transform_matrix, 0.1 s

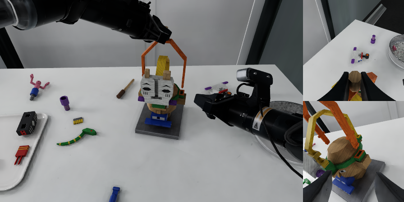R 377 -155 150, 80 53 -29, 37 -81 -46, 50. L 473 -49 278, 49 -73 -49, -84 -55 -2, 13. Camera -2 -21 470, 76 1 -65, 0 -100 -1
right matrix: 0.473 0.369 0.800 0.377 -0.260 -0.810 0.526 -0.155 0.842 -0.457 -0.287 0.150; gripper: 0.050
left matrix: 0.248 -0.837 0.488 0.473 -0.418 -0.547 -0.725 -0.049 0.874 -0.024 -0.486 0.278; gripper: 0.013

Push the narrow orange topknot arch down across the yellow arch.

right matrix: 0.472 0.369 0.800 0.377 -0.259 -0.810 0.526 -0.155 0.842 -0.456 -0.287 0.150
left matrix: 0.263 -0.836 0.481 0.473 -0.417 -0.548 -0.725 -0.047 0.870 -0.010 -0.493 0.273; gripper: 0.000
